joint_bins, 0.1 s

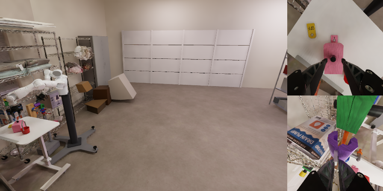R joints 23 -54 -58 -129 -101 -7 40, 406 -17 114, 64 46 -62, -77 44 -47, 8. L joints 152 42 -109 -52 -44 -15 -67, 463 509 141, 1 -2 -100, -100 -4 0, 46. Camera -412 2536 1026, -32 -88 -35, -94 35 0

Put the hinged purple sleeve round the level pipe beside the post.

128 128 128 128 128 128 128 0 129 128 128 130 129 126 128 135
